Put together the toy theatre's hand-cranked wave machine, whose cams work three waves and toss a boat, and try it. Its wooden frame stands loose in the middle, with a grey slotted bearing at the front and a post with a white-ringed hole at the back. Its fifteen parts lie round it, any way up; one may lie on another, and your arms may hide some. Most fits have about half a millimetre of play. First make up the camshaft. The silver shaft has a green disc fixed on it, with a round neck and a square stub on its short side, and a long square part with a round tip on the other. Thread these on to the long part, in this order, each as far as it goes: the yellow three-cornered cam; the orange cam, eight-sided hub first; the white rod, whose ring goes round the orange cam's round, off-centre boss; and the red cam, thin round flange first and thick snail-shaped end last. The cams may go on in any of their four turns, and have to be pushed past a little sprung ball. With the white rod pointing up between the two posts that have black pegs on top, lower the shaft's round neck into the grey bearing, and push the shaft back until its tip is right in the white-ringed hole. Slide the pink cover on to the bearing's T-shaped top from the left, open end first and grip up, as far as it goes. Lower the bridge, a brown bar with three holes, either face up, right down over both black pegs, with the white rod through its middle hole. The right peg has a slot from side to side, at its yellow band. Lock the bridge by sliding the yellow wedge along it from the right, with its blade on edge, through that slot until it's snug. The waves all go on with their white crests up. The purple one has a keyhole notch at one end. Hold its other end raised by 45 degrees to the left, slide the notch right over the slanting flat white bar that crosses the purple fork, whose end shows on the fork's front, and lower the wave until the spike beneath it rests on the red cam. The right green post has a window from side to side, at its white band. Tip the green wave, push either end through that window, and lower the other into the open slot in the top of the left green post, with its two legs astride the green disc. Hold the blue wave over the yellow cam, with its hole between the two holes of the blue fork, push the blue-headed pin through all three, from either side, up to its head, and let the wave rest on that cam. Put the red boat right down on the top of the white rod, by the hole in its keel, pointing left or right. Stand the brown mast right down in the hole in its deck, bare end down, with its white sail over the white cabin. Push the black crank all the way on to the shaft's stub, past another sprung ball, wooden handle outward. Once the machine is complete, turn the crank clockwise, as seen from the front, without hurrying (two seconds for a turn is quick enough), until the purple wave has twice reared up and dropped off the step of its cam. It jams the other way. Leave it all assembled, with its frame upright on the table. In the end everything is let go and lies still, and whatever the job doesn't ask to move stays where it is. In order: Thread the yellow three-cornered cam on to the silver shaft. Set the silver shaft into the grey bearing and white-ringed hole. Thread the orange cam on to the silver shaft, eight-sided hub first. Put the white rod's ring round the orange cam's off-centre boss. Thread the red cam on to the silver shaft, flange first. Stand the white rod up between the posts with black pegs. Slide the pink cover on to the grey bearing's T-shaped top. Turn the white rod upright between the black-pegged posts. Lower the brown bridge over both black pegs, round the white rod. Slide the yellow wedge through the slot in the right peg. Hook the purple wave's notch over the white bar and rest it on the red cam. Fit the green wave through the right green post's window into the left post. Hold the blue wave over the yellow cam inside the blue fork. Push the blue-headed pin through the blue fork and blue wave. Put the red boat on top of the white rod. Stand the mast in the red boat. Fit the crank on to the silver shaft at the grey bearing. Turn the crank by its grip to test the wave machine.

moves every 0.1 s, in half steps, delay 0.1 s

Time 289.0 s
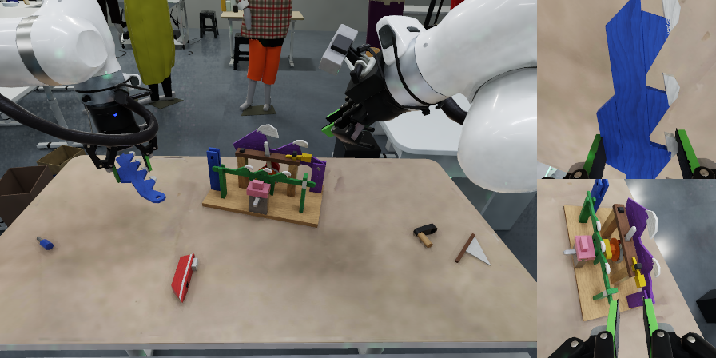C537 R529564380458569559533451580026e640512263 L429600385509599493584497555065e411505274

R452480506517480475500 L539466490500538494490
R454480504517480475500 L537466490498536492490
R452482504517480475500 L536466492498536492490
R452480504517480475500 L536466492497536490490
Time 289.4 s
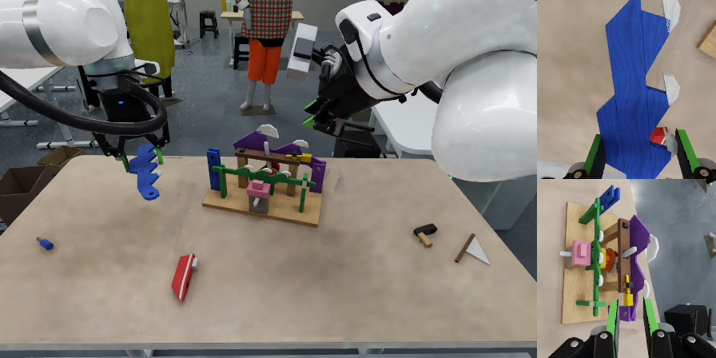C537 R520561380460568562513438577026e634509267 L437593383511599491594493532065e412505273

R452480506515480473500 L540468492497536488490
R454480504515480473500 L538468492497536486490
R452480504515480473500e455486510 L536468492497534486490
R452482504515478475500e456488508 L536468492495534484490
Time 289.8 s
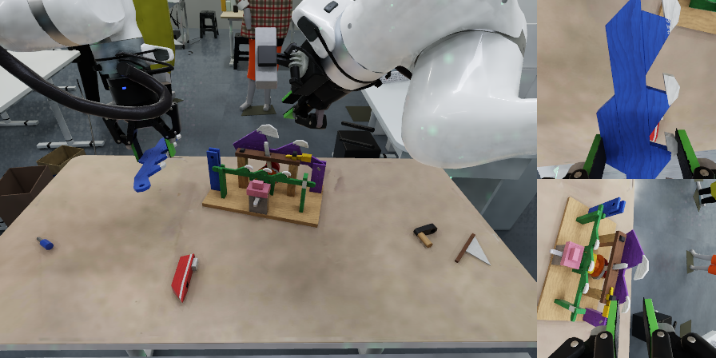C537 R510556380464568564489429569026e627506271 L445586381516598486599484506065e410505275

R452482506515480473500 L536468494495534482490
R452480506515480473500 L534470496493532480490
R452480504515480473500 L534470494493530480490
R450482503515480473500 L536470492493530478490
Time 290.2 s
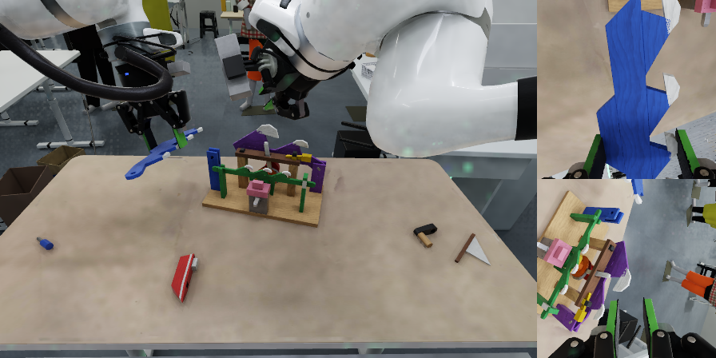C537 R500552380466567566464426557026e619504273 L453580379525594478594471482065e408505280

R459502518511486481500 L532470494495530476490
R465518528507492488500 L532472494493528476490
R483520525502496494500 L532472494493526474490
R493504510 L532472496493526474490
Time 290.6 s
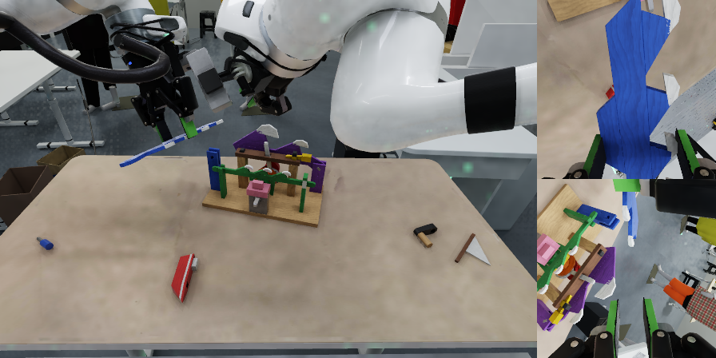C537 R492553383468567567450428548026e611503276 L460573377535588468581454464065e405506286

R502496498 L516484499497514484490
L514486497497512486490
R500504500 L518484495497514482490
L520482497497514482490
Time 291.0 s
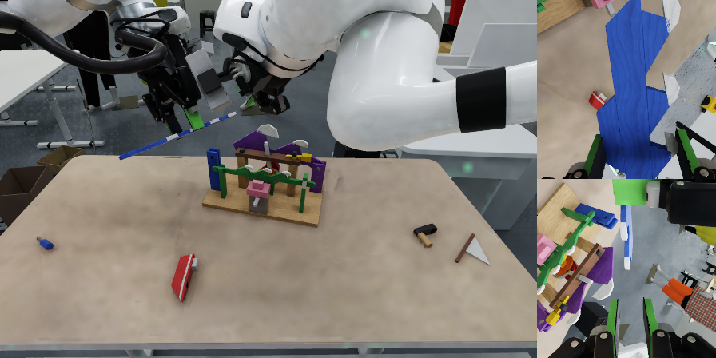C537 R492553384468566568450428548026e610503277 L465569376543581461569443455065e403507290

L510492503499508490490
L508494498498506492490
L510492497499508490490
L510490499497508488490
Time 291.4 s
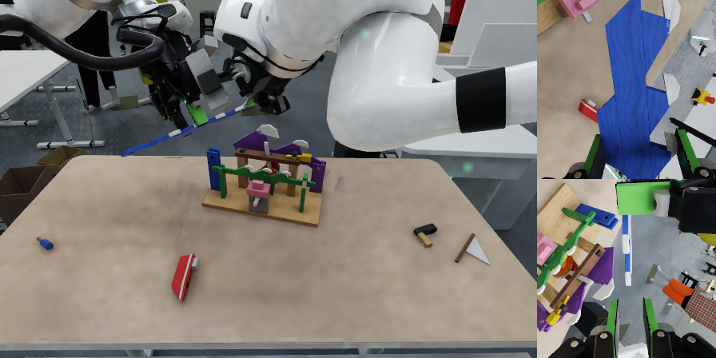C537 R492553384468567567450428548026e610503277 L468567375547577456559436451065e401508293

L510490501497508490490
L510490501497508490490
L510492499498506492490
L504496500
